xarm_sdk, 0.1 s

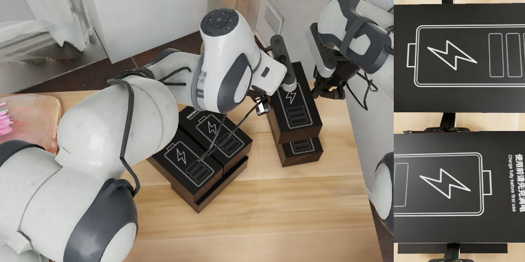R 625 -274 178, -6 32 -95, 99 16 0, 0. L 601 -152 179, 7 -34 -94, -99 -17 -2, 0. Camera 6 18 1166, 47 -1 -88, -2 -100 0
right.set_servo_cartesian([625.0, -274.0, 178.3, -179.8, -18.8, 99.3])
right.set_gripper_position(2)
left.set_servo_cartesian([601.2, -151.8, 178.5, -178.9, -20.6, -80.8])
left.set_gripper_position(3)

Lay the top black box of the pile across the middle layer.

right.set_servo_cartesian([583.6, -226.5, 195.3, -180.1, -19.7, 90.6])
right.set_gripper_position(0)
left.set_servo_cartesian([577.8, -145.1, 198.5, -180.2, -24.3, -89.7])
left.set_gripper_position(4)
